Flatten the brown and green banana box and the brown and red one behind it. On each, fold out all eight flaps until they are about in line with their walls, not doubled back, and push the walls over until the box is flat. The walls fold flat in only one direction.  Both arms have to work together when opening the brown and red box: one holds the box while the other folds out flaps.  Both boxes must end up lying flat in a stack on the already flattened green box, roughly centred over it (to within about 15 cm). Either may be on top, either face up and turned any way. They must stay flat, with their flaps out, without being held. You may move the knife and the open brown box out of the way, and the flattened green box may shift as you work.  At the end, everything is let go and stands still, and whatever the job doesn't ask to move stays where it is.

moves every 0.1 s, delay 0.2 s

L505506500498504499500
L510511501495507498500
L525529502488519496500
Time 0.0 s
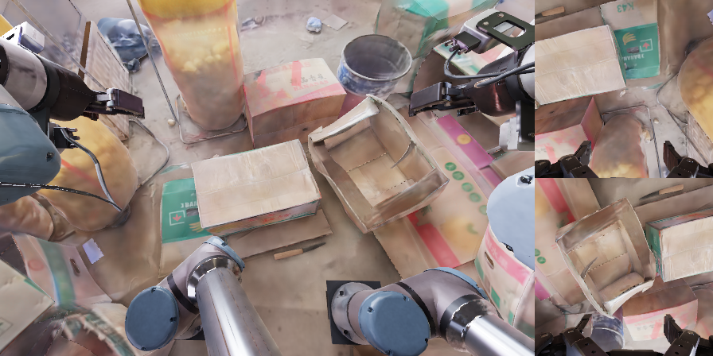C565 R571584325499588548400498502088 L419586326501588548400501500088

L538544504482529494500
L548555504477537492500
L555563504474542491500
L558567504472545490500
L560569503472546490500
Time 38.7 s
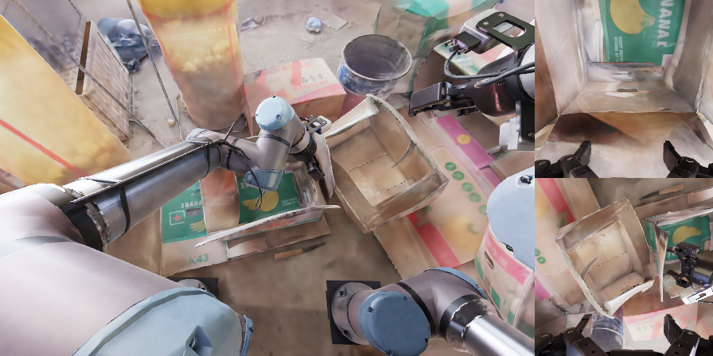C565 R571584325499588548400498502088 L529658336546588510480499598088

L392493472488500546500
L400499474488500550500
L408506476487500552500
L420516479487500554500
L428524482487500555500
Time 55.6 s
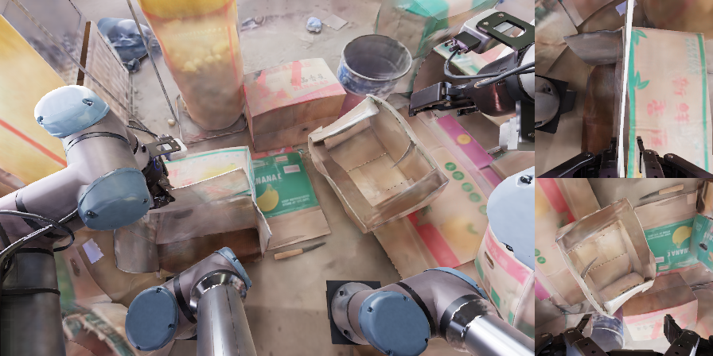C565 R571584325499588548400498502088 L428636297500600500481500598024

L504507484
L502504490
L501502495
L501501497
hold
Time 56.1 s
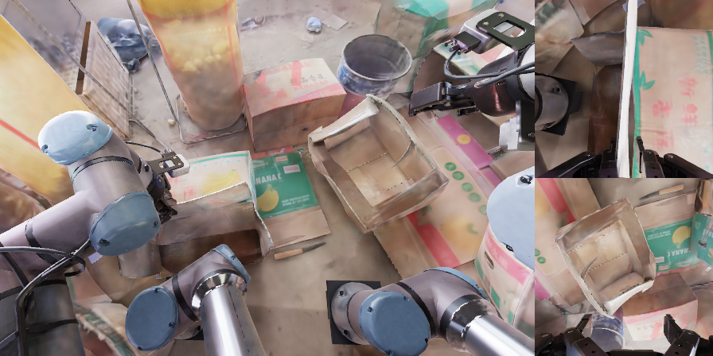C565 R571584325499588548400498502088 L429638292500600500481500598024

hold
hold
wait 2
R500500500500500500460 L501499498498500499537
R500500500500500500460 L502498495496500499537
R500500500500500500460 L504495488490499498537
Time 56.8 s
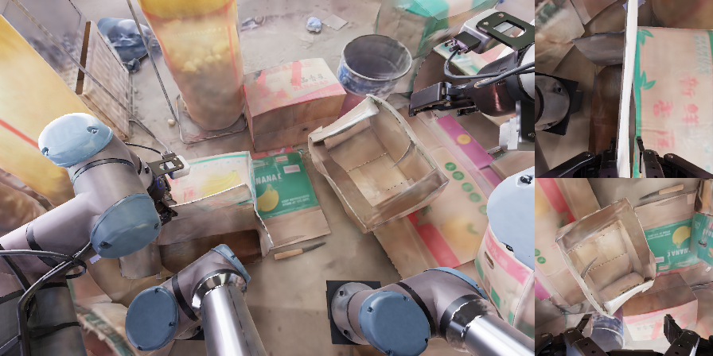C565 R571584325499588548400498502088 L430638292500600500481500598024

L506492483486499497537
R500500500500500500460 L508492476482499496527
R500500500500500500460 L509493470479500495513
R500500500500500500460 L510500464478500495500
R500500500500500500460 L511507460478500495500
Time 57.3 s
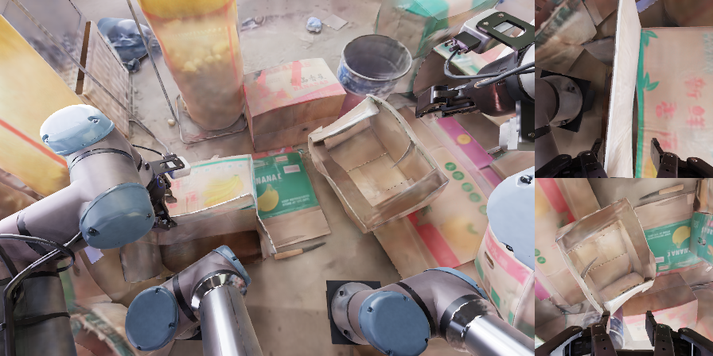C565 R571584325499588548400498502048 L431637287503599487480513597061

R500500500500500500460 L510517460478500495500
R500500500500500500474 L509526461478500495500
R500500500500500500488 L508534466478500495500
R500500500500500500493 L507538470479500495500
L505541477480500496500
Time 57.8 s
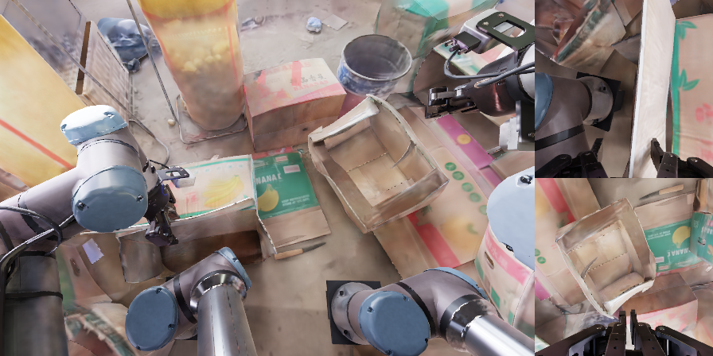C565 R571584325499588548400498502002 L434642274508592463482538591061

L504543482481500496500
L502540488485501497500
L500500500500500500500
L500500500
L499495501
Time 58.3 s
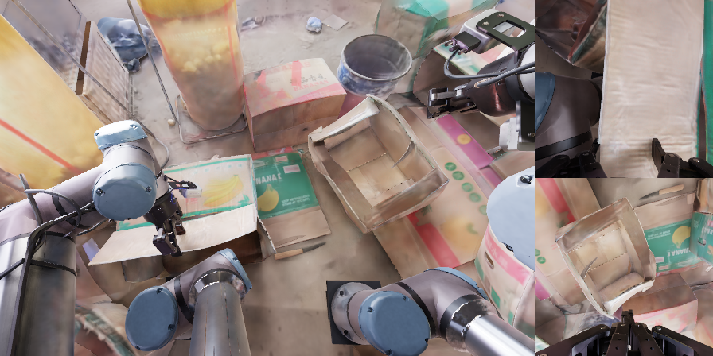C565 R571584325499588548400498502000 L434648270509588453482548586064

L499496501
L499496501
L500497501
L500498501
hold
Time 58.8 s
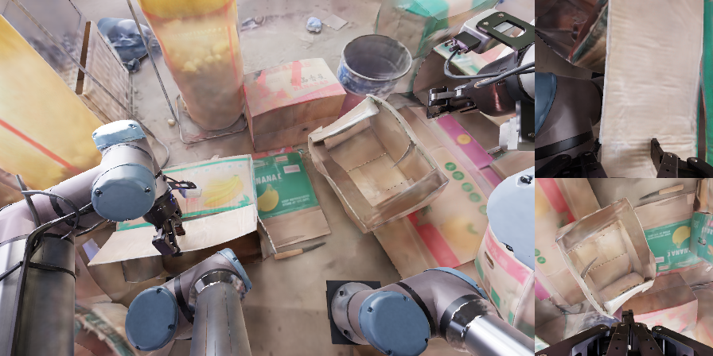C565 R571584325499588548400498502000 L434647270509588453482548586062

hold
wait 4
L499498501499500500526
L499495502499500500526
L498490505499500500526
L498485508499500500526
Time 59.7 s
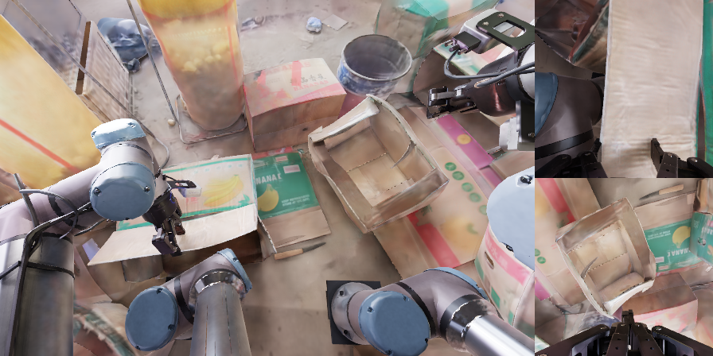C565 R571584325499588548400498502000 L434646271509588453482548586067

L498484508499500500516
L498485508
L499489506
L499493504
L499496502
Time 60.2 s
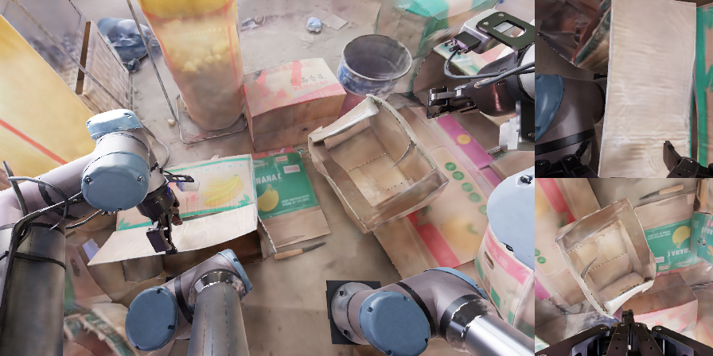C565 R571584325499588548400498502000 L434642273509588453482548586088

hold
hold
hold
hold
hold
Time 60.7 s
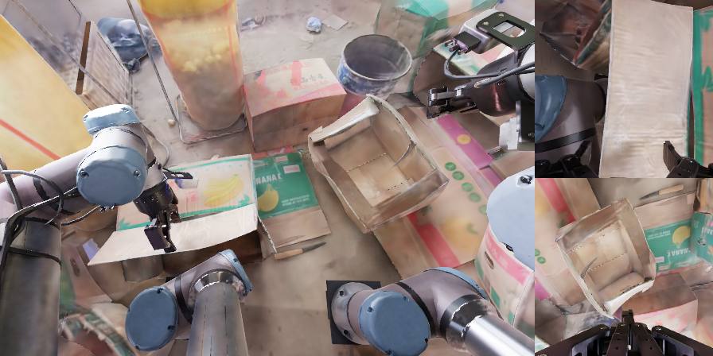C565 R571584325499588548400498502000 L434641274509588453482548586088

L502500500500500500460
L503500501499500499460
L507498504498500499460
L511496506497500499490
L513495508496500499460
L515495508495500499460
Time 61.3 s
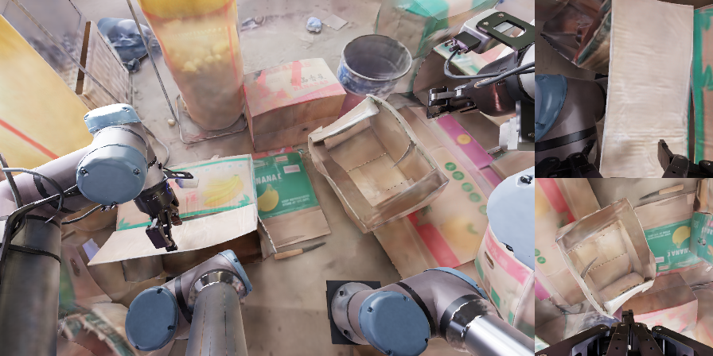C565 R571584325499588548400498502000 L435641274510587451483550585056

L516495509495500499460
L517495509495500498460
L519500508494500498460
L521505507494500498473
L524513505494500498486
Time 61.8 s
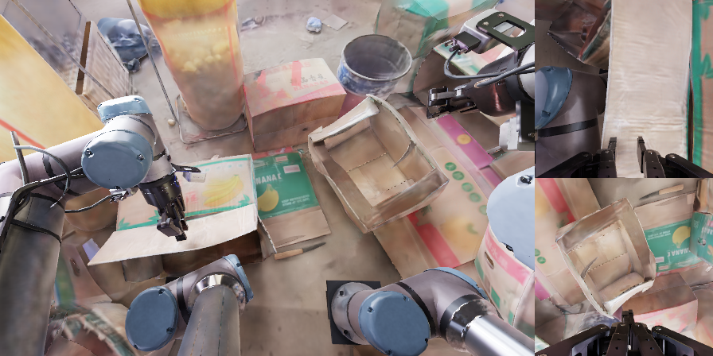C565 R571584325499588548400498502000 L439639277511584447483554582014

L525518504493500498492
L524523502494500499500
L523526499494500499500
L518527496495500499500
L515527493496500499500
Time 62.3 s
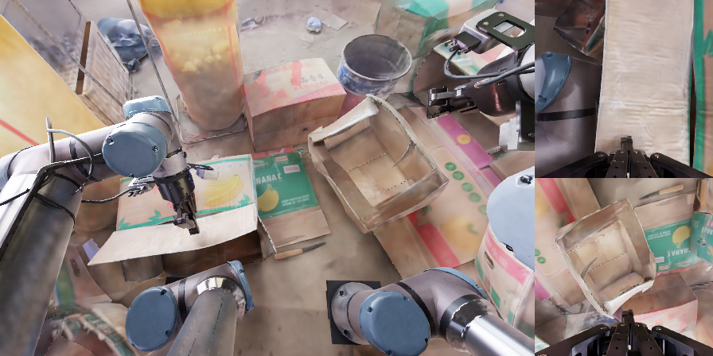C565 R571584325499588548400498502000 L446644278512580442484560579000

L511527491496500499500
L509527490497500499500
L507526491
L506525492
L504523494
